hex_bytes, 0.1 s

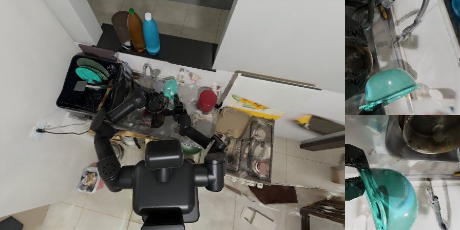R 13 1262 584, -18 44 88, 10 -88 46, 12. L -119 1120 557, 2 74 67, 91 27 -33, 44. Camera 1450, -1 95 32, 100 1 0

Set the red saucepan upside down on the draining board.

7FF8007E983784B8C0FFF7917C884C80F7FF794871
